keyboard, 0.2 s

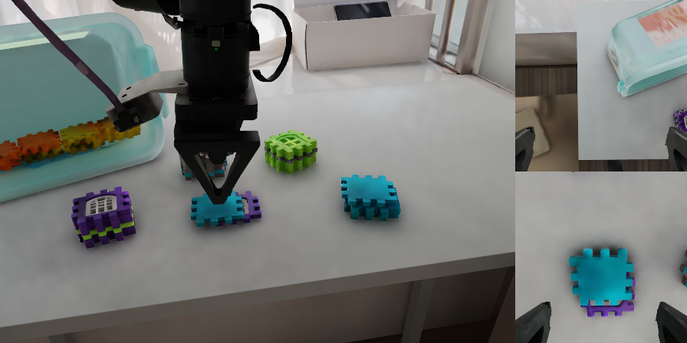R -48 198 342, -8 100 -1, -9 0 100, 69. L -391 -62 338, -7 88 46, 99 1 13, 90. Camera 251, -2 51 86, 100 4 0

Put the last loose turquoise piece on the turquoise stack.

R> a1 f3
